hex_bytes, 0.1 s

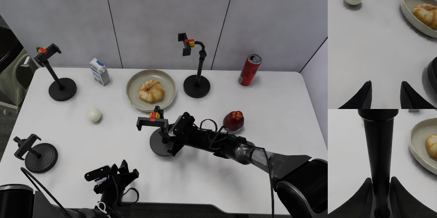R -2 723 340, -75 50 43, 50 0 87, 16. L -148 764 235, -1 56 83, 89 -37 26, 28. Camera 846, -1 86 51, 100 1 0

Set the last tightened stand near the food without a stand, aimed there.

7B583F7617687FF84BFFF82F7AD81E84C81C7EEA5D
